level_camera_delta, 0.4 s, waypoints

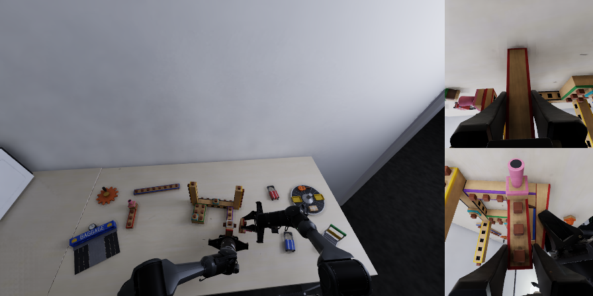R 119 814 329, -77 63 13, -9 9 -99, 31. L 49 888 290, 7 80 59, -99 1 10, 31. Camera 971, 2 72 69, 100 -2 0

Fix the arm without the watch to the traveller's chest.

R492512493496499502487 L505488506503500497487
